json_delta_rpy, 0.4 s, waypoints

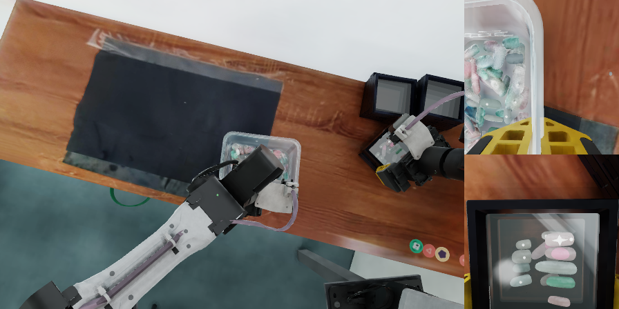R 300 -391 39, 29 23 -93, 60 -80 -1, 87. L 263 -76 41, 14 -36 -92, -95 20 -23, 2. Camera 211 -18 737, 18 -2 -98, -9 -100 0

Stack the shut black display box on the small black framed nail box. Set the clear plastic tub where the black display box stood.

{"right": {"position": {"x": 0.0, "y": 0.0, "z": 2.0}, "rotation": {"roll": -0.2, "pitch": 0.2, "yaw": 0.5}, "grip": 1.00}, "left": {"position": {"x": 0.0, "y": 0.0, "z": 6.0}, "rotation": {"roll": -0.2, "pitch": -0.3, "yaw": 0.6}, "grip": 0.38}}
